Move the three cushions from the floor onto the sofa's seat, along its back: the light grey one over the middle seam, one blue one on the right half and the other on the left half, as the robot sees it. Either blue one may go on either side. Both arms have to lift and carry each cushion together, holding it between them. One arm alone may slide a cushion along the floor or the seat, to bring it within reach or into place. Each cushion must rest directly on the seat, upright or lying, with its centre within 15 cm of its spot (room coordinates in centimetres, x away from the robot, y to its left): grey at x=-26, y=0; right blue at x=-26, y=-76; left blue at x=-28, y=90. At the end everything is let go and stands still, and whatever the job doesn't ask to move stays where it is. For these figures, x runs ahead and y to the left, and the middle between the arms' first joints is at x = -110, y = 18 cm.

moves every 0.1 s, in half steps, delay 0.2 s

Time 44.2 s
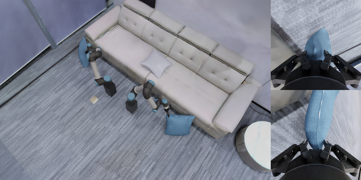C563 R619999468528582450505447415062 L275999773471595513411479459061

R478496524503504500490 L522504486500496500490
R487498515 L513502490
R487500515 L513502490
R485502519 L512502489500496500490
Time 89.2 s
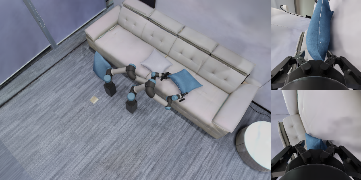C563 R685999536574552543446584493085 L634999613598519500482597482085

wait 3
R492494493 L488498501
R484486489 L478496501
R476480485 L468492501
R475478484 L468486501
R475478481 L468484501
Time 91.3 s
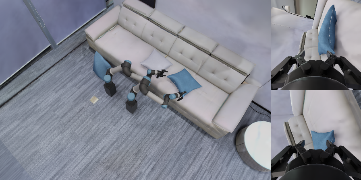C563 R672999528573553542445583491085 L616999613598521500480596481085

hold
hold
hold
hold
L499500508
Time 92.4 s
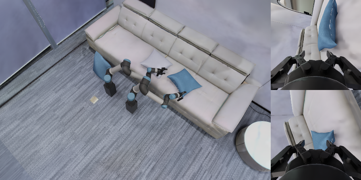C563 R671999528573553542445583491085 L615999629596528508474595483085

L446500722513472530500
L424498739513470533500
L398496752511470537500
L371498760510468543500
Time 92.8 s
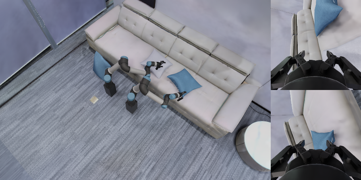C563 R671999528573553542445583491085 L606999667586544526458590484085

L342496761508468547500
L314494758506468548500
L373492660502480529500
L356490650500480530500
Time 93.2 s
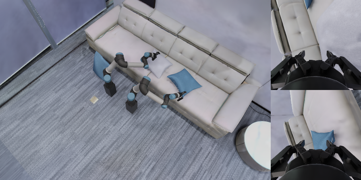C563 R671999528573553542445583491085 L579999714563564544438575478085

L320490660498476537500
L338492641499480531500
L328490627496480531500
L293488625494480535500
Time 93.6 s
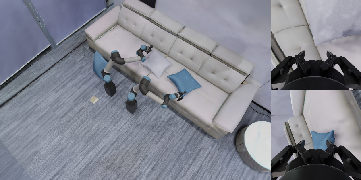C563 R671999528573553542445583491085 L549999742541576551427561468085

L315488611494480532500
L310486590493482530500
L285484581488480534500
L308484571489484528500
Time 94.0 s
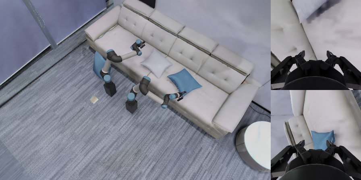C563 R671999528573553542445583491085 L520999758522583551422546458085

L313482552488484527500
L292480541485484529500
L219472541479478539500
L237470518478480534500
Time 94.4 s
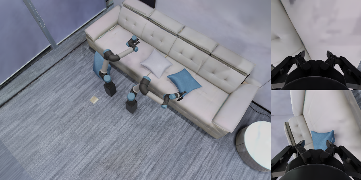C563 R671999528573553542445583491085 L480999771498590545420525446085

L259470501479480529500
L283472487478484524500
L312472478480486520500
L343472472482488519500
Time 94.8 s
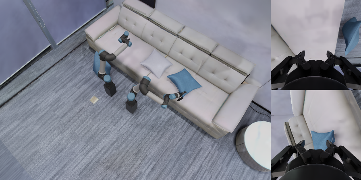C563 R671999528573553542445583491085 L435999772475592530425501434085

L375476472485490514500
L409482479490494510500
L445488487494496505500
L475494494
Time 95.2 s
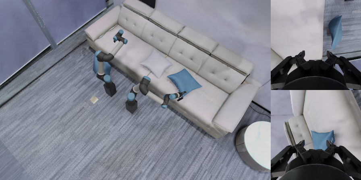C563 R671999528573553542445583491085 L410999767465592519429487430085

L493498498
hold
hold
hold
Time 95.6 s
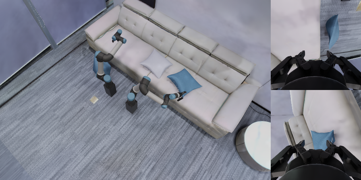C563 R671999528573553542445583491085 L407999766463591518430486430085

L482520509495498504500
L428572527484492512500
L350642544467482523500
L276706546450476530500
L337648527463482521500
L315664505459482519500
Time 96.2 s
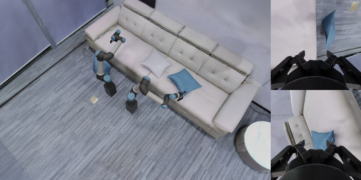C563 R671999528573553542445583491085 L385999772452588498440466428085

L287682479452478516500
L311662480458480514500
L332642462459482509500
L354626450464486505500
